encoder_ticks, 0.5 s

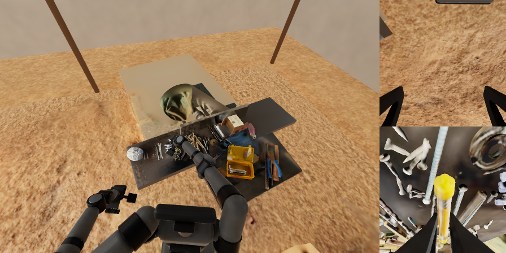R joints -50 -23 -44 -29 -80 -13 -62, 587 94 18, 34 -10 -94, 50 86 9, 14. L joints -93 132 -110 -133 -20 -3 -64, 125 370 140, 1 0 -100, -100 0 -1, 89. Camera -117 -14 1102, 64 3 -77, 6 -100 1
1480,1786,1550,1719,1138,1900,1345,14,986,3544,793,529,1819,2013,1316,89

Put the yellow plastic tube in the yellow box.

1406,1830,1398,1679,1340,1937,1333,0,986,3544,793,529,1819,2013,1316,89
